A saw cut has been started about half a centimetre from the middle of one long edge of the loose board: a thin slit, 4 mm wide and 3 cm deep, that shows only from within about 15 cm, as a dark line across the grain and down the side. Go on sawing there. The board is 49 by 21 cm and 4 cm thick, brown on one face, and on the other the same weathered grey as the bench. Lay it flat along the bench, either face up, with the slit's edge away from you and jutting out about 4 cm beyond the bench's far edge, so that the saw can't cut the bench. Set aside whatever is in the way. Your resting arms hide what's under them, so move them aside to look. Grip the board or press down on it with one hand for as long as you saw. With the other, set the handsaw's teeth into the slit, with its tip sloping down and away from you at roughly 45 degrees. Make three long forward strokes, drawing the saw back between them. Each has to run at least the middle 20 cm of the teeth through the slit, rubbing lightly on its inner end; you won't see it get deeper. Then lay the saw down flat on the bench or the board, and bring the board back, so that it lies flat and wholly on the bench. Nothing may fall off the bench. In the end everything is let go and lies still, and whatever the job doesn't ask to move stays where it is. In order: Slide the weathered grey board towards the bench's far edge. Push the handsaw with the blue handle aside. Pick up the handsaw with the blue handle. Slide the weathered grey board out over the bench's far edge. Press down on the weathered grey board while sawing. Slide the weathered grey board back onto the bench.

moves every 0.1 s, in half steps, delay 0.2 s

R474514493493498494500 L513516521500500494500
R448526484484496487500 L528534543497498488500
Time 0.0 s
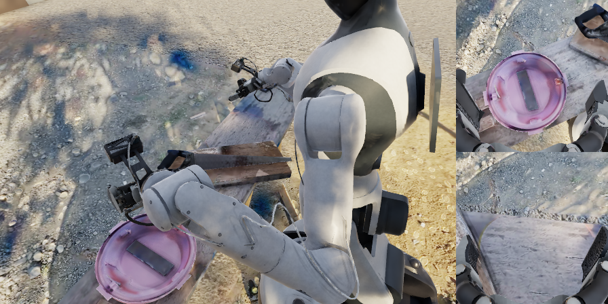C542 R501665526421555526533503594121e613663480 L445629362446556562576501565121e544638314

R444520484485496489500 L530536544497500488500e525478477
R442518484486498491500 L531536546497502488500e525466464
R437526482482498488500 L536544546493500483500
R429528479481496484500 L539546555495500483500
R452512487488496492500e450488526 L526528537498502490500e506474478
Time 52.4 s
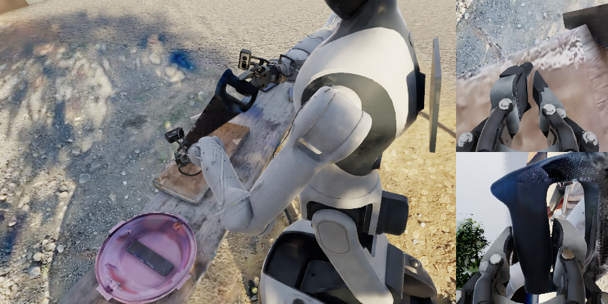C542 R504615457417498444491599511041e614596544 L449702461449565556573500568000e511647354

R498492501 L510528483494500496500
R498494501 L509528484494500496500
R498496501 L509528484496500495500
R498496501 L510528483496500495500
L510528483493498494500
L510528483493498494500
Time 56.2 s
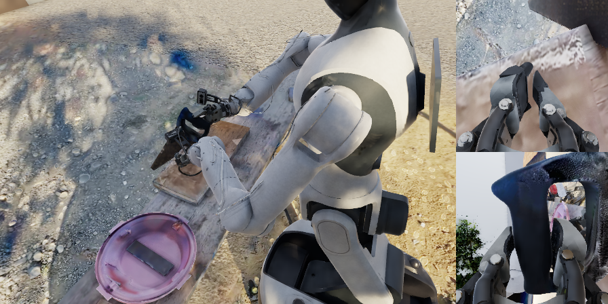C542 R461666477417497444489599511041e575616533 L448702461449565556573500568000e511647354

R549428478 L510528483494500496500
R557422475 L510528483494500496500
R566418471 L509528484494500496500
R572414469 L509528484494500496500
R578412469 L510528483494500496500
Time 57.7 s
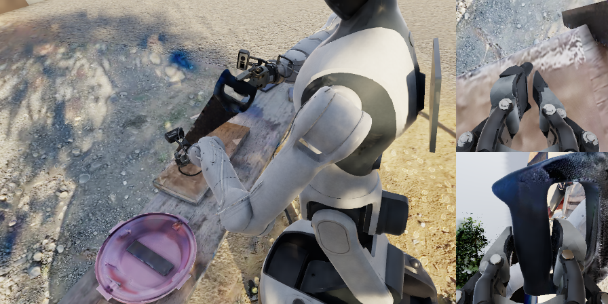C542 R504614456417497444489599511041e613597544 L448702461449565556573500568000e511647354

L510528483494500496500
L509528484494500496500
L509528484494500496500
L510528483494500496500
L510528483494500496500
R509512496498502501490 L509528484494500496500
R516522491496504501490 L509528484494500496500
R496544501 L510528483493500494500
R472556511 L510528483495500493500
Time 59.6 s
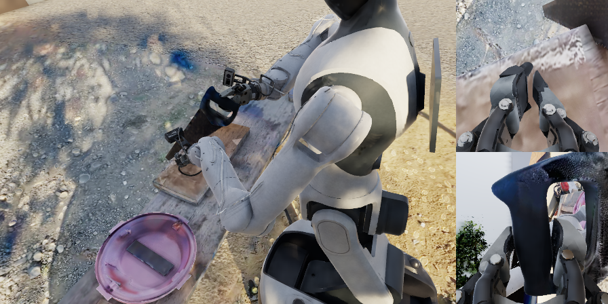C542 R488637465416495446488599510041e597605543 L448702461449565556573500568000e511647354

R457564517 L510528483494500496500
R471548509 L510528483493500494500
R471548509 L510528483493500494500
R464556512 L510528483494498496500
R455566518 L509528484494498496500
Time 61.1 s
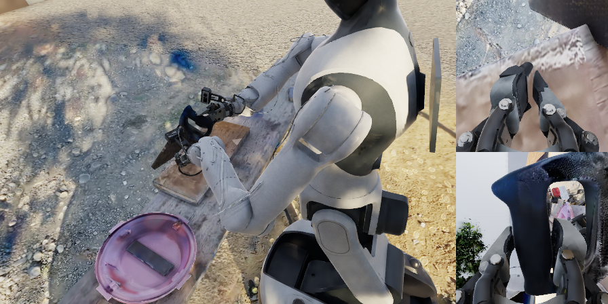C542 R465663476416495446488599510041e578619533 L448702461448565556573500568000e511647354

R495520498 L509528484493500494500
R495520498 L509528484493500494500
R495520498 L509528486496498495500
R497516497e503522490 L509528484496498495500
R500512496e506520493 L510528483494500496500
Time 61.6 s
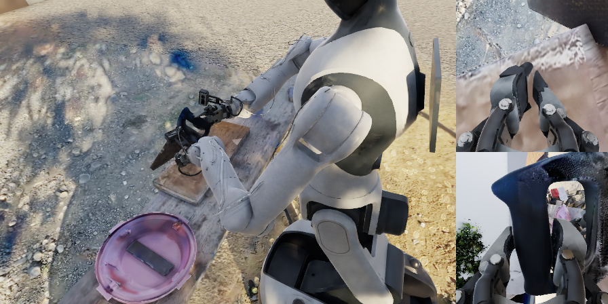C542 R462666478416495446488599510041e576621531 L448702461449565556573500568000e510647354

R503508497 L511528485494500496500
R505508496 L510528483494500496500
R505508496 L510528483493500494500
R505508496 L510528483493500494500
R505508496 L510528483494500496500
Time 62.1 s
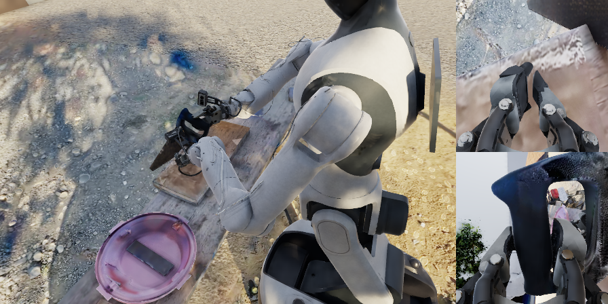C542 R462666478416495446488599510041e577623530 L448702461448565556573500568000e511647354

R505508496 L509528484496498495500
R505508496 L509528484496498495500
R505508496 L511528485494500496500
R505508496 L511528485493500494500
R503506497 L510528483493500494500
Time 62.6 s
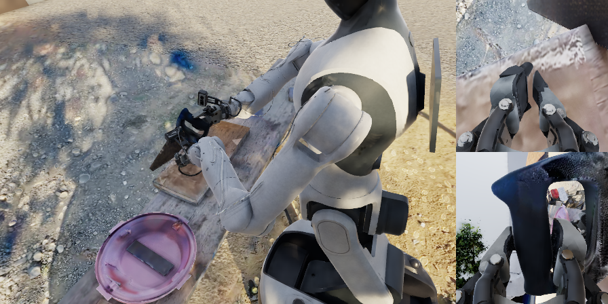C542 R462666478416495446488599510041e577623530 L448702461448565556573500568000e511647354

R503506497 L510528483494500496500
R503506497 L511528485496500495500
R503506497 L511528485496500495500
R503506497 L510528483493498494500
R503506497 L510528483493498494500
R515476490 L511528485494500496500
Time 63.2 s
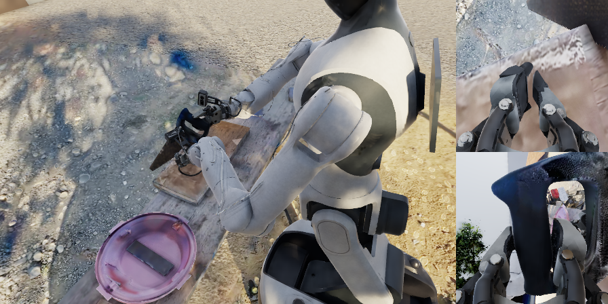C542 R462666478416495446488599510041e578623531 L448702461448565556573500568000e511647354

R528446484 L511528485494500496500
R546426475 L509528486496500495500
R554418474 L509528484496500495500
R564410470 L510528483493500494500
R567406469 L510534481493500494500
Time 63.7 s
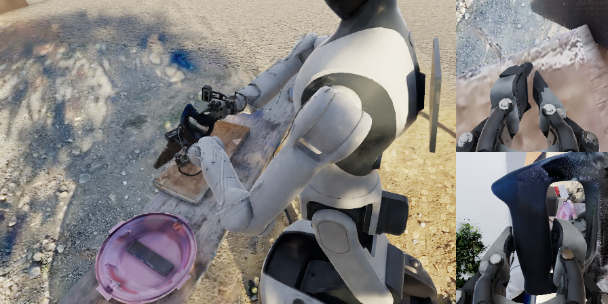C542 R470656473416497446490599510041e585617536 L449702461448565556573500568000e511647354

R572402469 L507528484496500495500
R574400468 L507528484496498495500
R571400467 L507532484496498495500
R569404468 L507528484496500495500
R568408471 L509528484494500496500
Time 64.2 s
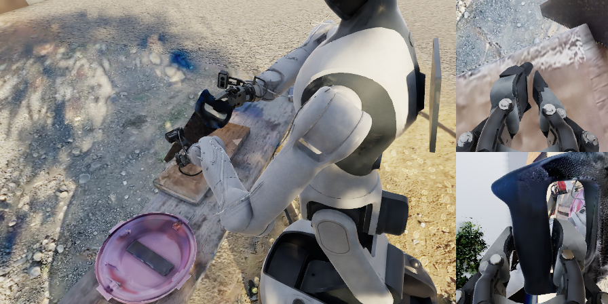C542 R488635464416497446490599510041e600608542 L449702461449565556573500568000e511647354

R564414472 L508534482494500496500
R557424475 L507528484496500495500
R553432477 L506528483494498496500
R533462487 L506528483494498496500
R517486493 L508528482494498496500
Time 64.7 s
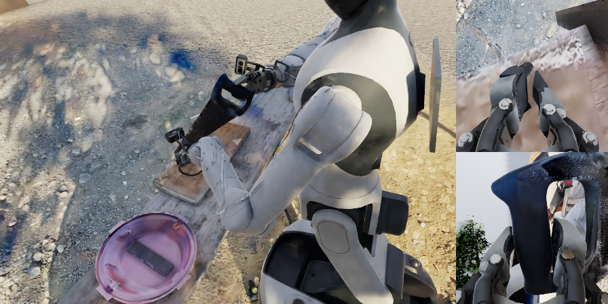C542 R503618457416497446490599510041e613602544 L449702461449565556574499568000e511647354

R507502497 L508528482494500496500
R506500498 L508528482494500496500
L508528482494500496500
L508528482494498496500
L508528482494498496500
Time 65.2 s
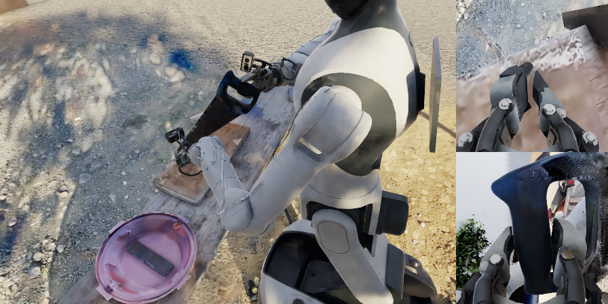C542 R506617456416496446488599510041e615602543 L449702461449565556574500568000e511647354

L508528482494498496500
L508528482494500496500
L509528484494500496500
L508528482494500496500
R483524507 L508528482494498496500
R467548515 L508528482494498496500
R473544513 L508528482494498496500
R471544514 L508528482494500496500
R462552517 L509528484494500496500
R461554520 L508528482494500496500
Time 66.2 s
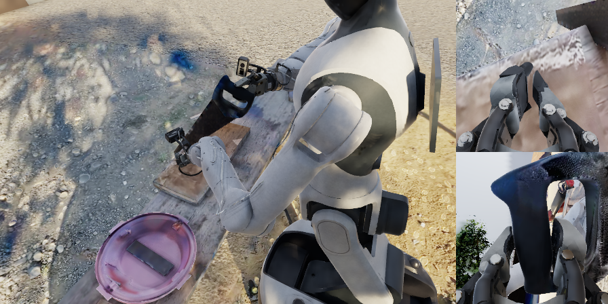C542 R501623458416494446487599509041e610604543 L449702461449565556573500568000e511647354

R460554518 L508528482494498496500
R454558520 L508528482494498496500
R451564522 L508528482494498496500
R471542514 L508528482493500494500
R471542514 L509528484493500494500
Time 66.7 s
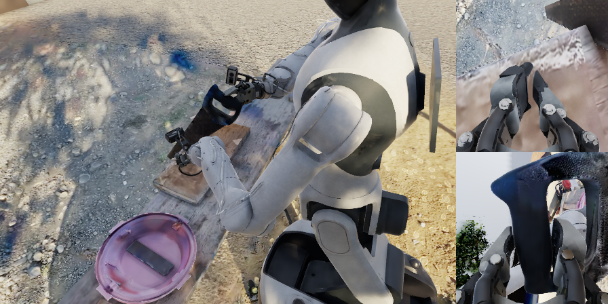C542 R490635464416494446487599509041e602608543 L449702461449565556573500568000e511647354

R462554517 L508528482496500495500
R451564524 L508528482496498495500
R467546515 L508528482494498496500
R467546515 L508528482494498496500
R460556518 L508528482494498496500
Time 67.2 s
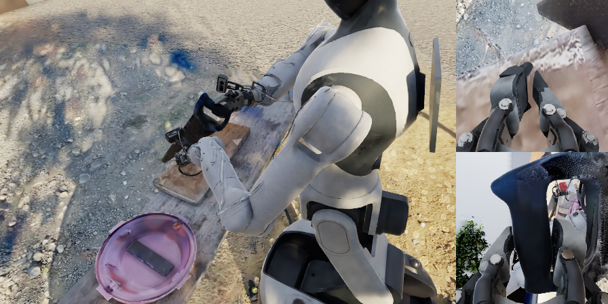C542 R482645468416494446487599509041e594612540 L449702461449565556574499568000e511647354

R452564521 L508528482493498494500
R470544512 L508528482493500494500
R470544512 L509528484494500496500
R462554517 L508528482494498496500
R461556520 L508528482494498496500
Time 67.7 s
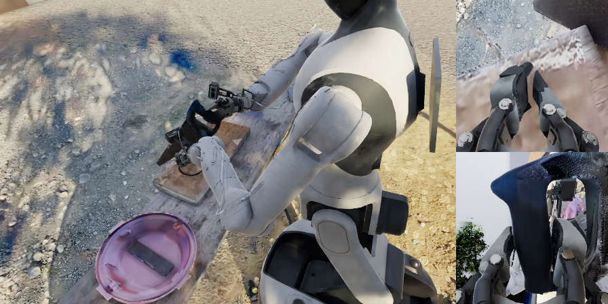C542 R473655472416494446487599509041e585617537 L449702461449565556574500568000e511647354

R458556519 L509528484494498496500
R452558521 L509528484494500496500
R467542515 L509528484494500496500
R474496515 L508528482494500496500
R471458518 L508528482496500495500
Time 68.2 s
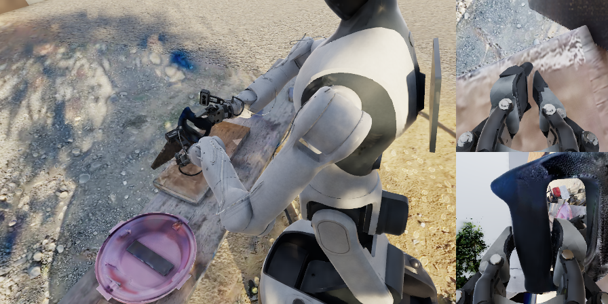C542 R463666477416495446488599509041e578622532 L449702461449565556573500568000e511647354

R468448522e500488506 L508528482496498495500
R488436535501500504490e518478519 L508528482493498494500
R513436544505500502490 L508528482493498494500
R524438549509500501490 L508528482494498496500
R539456545518496501490 L509528484494498496500
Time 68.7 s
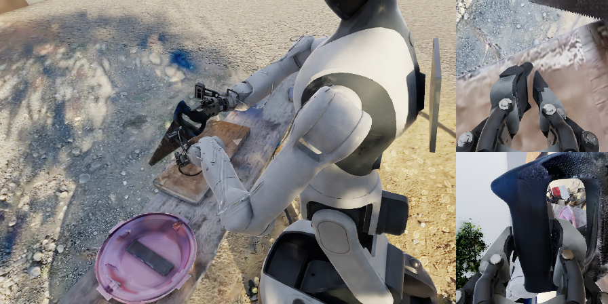C542 R461657481417497445490599510041e580618534 L449702461449565556574499568000e511647354

R556478538528492500490 L509528484494500496500
R549492532523494499490 L509528484494500496500
R550490534523494499490 L497504488493498494514
R558494533529492497490 L488480492493496494510
R548492533523494499490 L485472495496496495507
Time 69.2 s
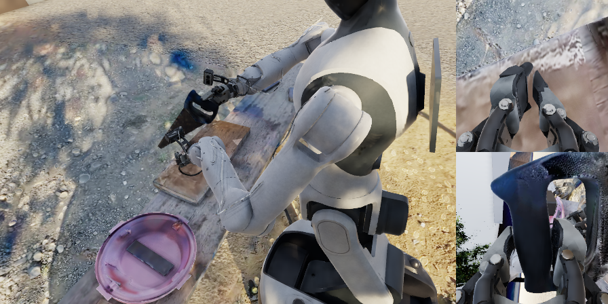C542 R474653488421509439490596527041e592609541 L449702461449566555573499568001e510647355

R540488531520496501490 L469478525497494497540
R545494525523494499490 L458496547496488495540
R549494530525494499490 L456500563496486495538
R529490523515496500490 L473502541497492497519
R529492523515496500490 L472502539496492495540
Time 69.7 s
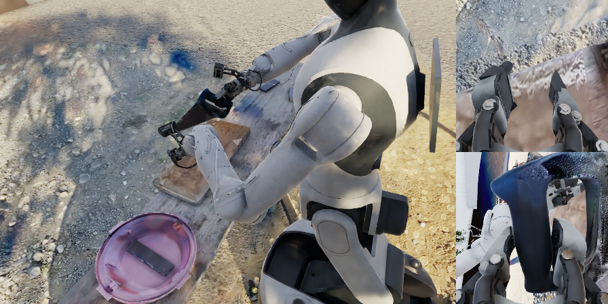C542 R487653493426524437490588546041e604603544 L442700467449571548568499574050e506644365

R540498525522494500490 L463508547493490494540
R549498532525494499490 L458504562495488493540
R529494523515498500490 L473500541497492497522
R534498525517498500490 L483520522499494498523
R550508529525494499490 L483542516499496498515
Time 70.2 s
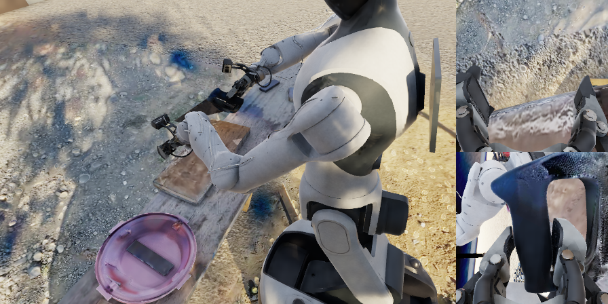C542 R497654498430534438488581558041e614599544 L435700479448575541562500578105e504640384

R548506533523494499490 L487544512497496497509
R546508533523494499490 L494538507497496497500
R552516533528494500490 L501544502499498496500
R550516534523496499490 L506544498498498494500
R548520533521496498490 L519526494493498488500
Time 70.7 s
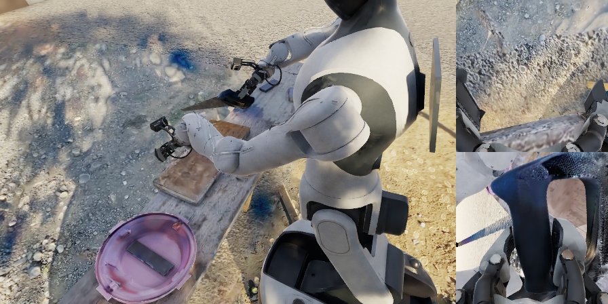C542 R510658503436549441485567573041e624597542 L433710482448576539560500580119e505636394

R550528534525494499490 L534506499489498483500
R552532533525494499490 L540502499486496482500
R551534531523494499490 L547502499486498480500
R549540532521494498490 L550504495487500477500
R551546531521494498490 L546504492487500477500
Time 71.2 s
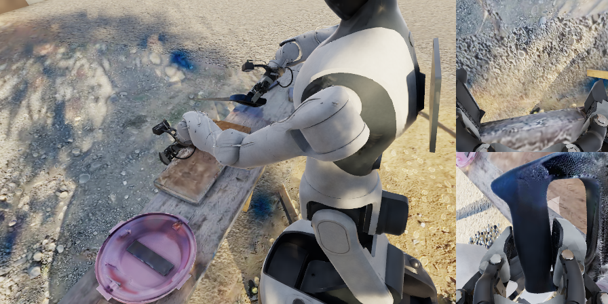C542 R524666510441562449480551584041e634597539 L439713480458586529558501582119e506634399

R533530523514498499490 L532502494492500486500
R530528522514498499490 L531502492490500487500
R539536528519496499490 L538506483488500481500
R549546532521496498490 L544506480485500478500
R532530522514498499490 L531508486490500487500
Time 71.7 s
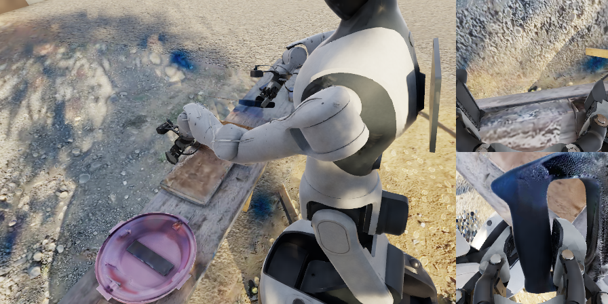C542 R535676515445571456476537590041e640596536 L447712478471593520557500582119e505631401

R532530520514496499490 L531506486493500488500
R540538525519494499490 L539508480490500485500
R551548531521496498490 L545510478488500481500
R532530522513498499490 L533508485493500488500
R532528522513498499490 L520498492494500491500
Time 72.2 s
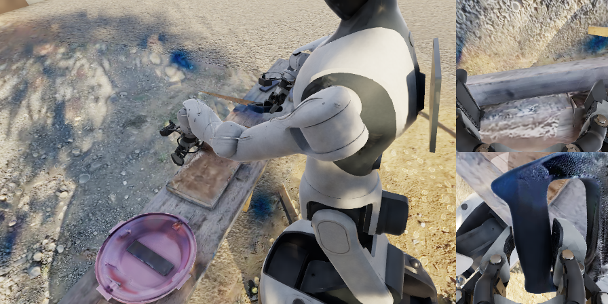C542 R546687521449578465471523593041e645596533 L455712474482598512557500582119e504630401

R539538528519494499490 L516490491495500493500
R553548530523494497490 L515486494495500493500
R535532523514498499490 L509492496498502494500
R533532523513500499490 L500476494503502503500
R535542529519496499490 L492456490510502513500
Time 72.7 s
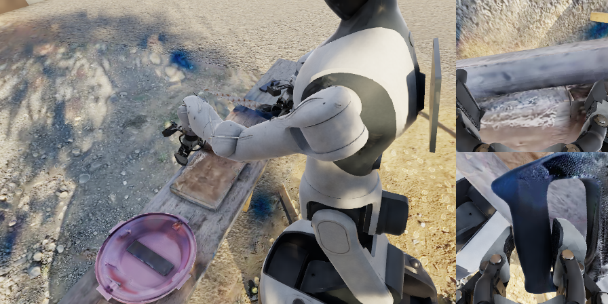C542 R556696525452583473467511594041e648595531 L458710473487599509557500582119e503631399

R547552531520496496490 L486452486513502516500
R529558519513498499490 L492448480517504521500
R513566512506500500490 L493440473520504529500
R505544507 L498464479513504516500
R500526504 L501464480513504516500
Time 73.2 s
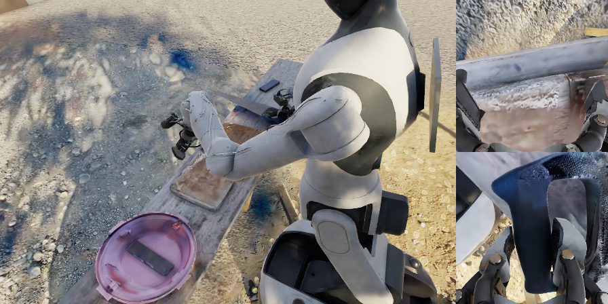C542 R563709529453586481464501593041e647595532 L455696470470593521558500581119e501636385

R494518507 L495448476519502525500
R497516508 L496464480511502517500
R497514508 L501492491
R497508508503502501516 L499502498
R499504507503502501516
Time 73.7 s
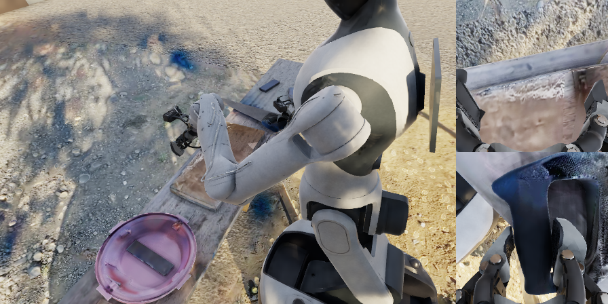C542 R563713529453586481463501593041e642597535 L455688466460586530560500580119e500640372

R500502506500502500514
R502502506
R502502506
R500502506
R500502506
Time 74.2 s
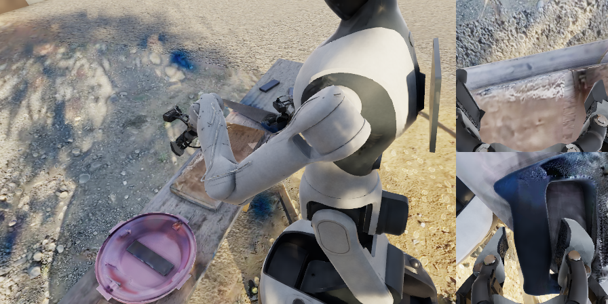C542 R563714529453586481464501593056e643596535 L455688466460586530560500580119e500640372

R500502506
R500502506
R514476509
R529450512
R525432520
R514432520
R507442517
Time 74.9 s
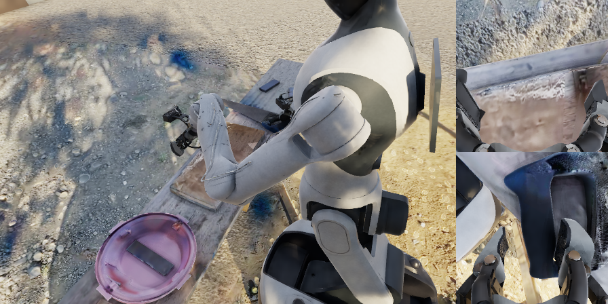C542 R567707530454587480464502593056e648594531 L455688466460586530560500580119e500640372

R503452514
R502460510
R499466509
R499472509
R499478507
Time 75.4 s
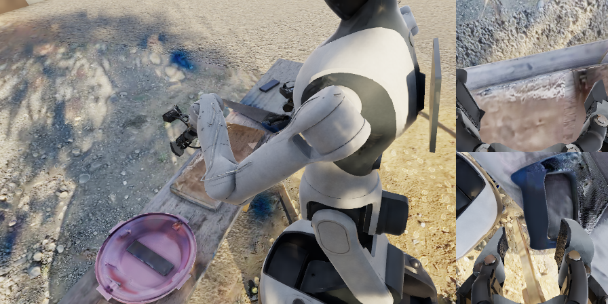C542 R569696531454586481464501593056e657591524 L455688466460586530560500580119e500640372

R499482507
R499486507
R499486507
R500486506
R500486506
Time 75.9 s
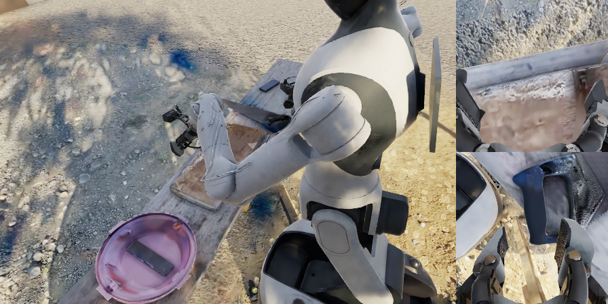C542 R569692531453586481464501593056e659590522 L455688466460586530560500580119e500640372

R499488507
R498492505
R498496505
R498498505
R498498505
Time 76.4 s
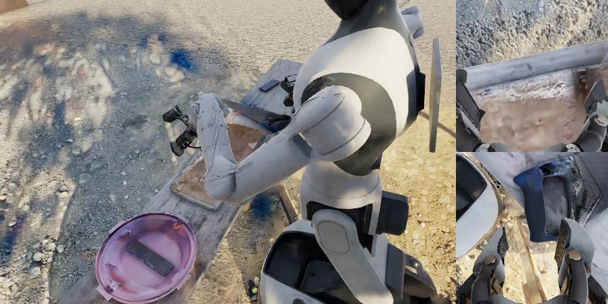C542 R569690531453586481464501593056e660590521 L455688466460586530560500580119e500640372

R498498505
R498498505
R498498505
R500500504
hold
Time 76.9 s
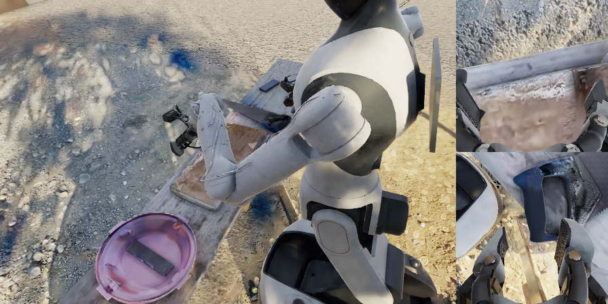C542 R569690531453586481464501593056e660590521 L455688466460586530560500580119e500640372

hold
hold
hold
hold
hold
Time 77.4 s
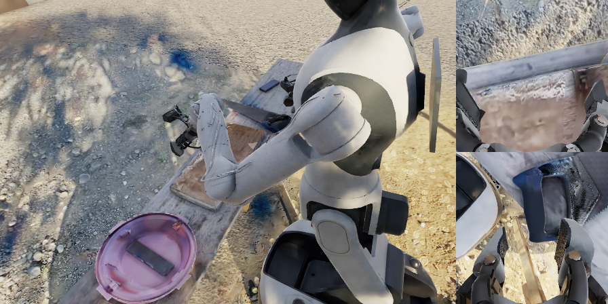C542 R569690532453586481464501593056e660590521 L455688466460586530560500580119e500640372

hold
hold
hold
hold
hold
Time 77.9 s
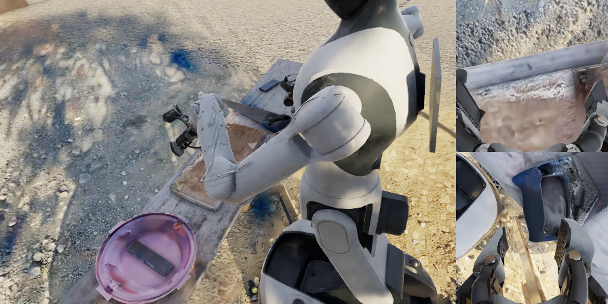C542 R569690532453586482464501593056e660590521 L455688466460586530560500580119e500640372

done
